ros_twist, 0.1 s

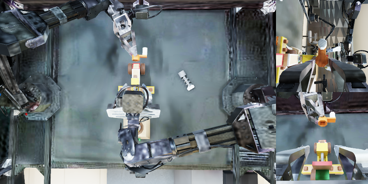R 31 22 213, 83 0 -55, -1 -100 -2, 49. L 153 23 187, -88 -48 -1, 0 -2 100, 25. Camera -1 1 700, 4 2 -100, 1 -100 -2

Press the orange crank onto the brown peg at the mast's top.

right_twist: {linear: {x: 0.009, y: 0.002, z: -0.020}, angular: {x: 0.01, y: 0.01, z: 0.02}}
right_gripper: {position: 0.050}
left_twist: {linear: {x: -0.003, y: 0.000, z: 0.006}, angular: {x: 0.00, y: 0.00, z: 0.00}}
left_gripper: {position: 0.000}
